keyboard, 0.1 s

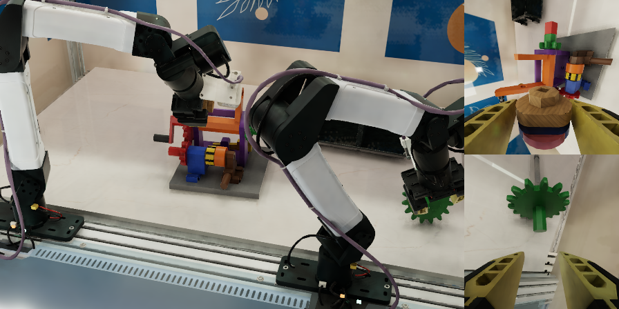R 385 663 910, 33 89 31, 93 -36 5, 48. L -59 548 1107, 25 69 67, -10 71 -69, 68. Camera 756, 0 52 85, 100 0 0

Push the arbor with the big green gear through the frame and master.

L> d2 f3 w3 i1 e1 x42
